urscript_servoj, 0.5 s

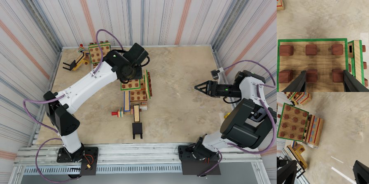R joints -31 87 65 -75 -59 -39, 276 -310 181, 40 76 -51, 24 -63 -74, 69. L joints -47 105 107 -65 -16 -46, 337 20 232, 51 -11 -86, 2 -99 14, 45. Camera -113 -6 845, 49 0 -87, -2 -100 -1
servoj([-0.5497, 1.5238, 1.1284, -1.3094, -1.0228, -0.6885]) # right
rq_move(62) # right
servoj([-0.8164, 1.8345, 1.8736, -1.1397, -0.2856, -0.8017]) # left
rq_move(129) # left

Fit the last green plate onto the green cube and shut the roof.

rq_move(60) # right
servoj([-0.8453, 1.9081, 1.9932, -1.2012, -0.2991, -0.8441]) # left
rq_move(255) # left
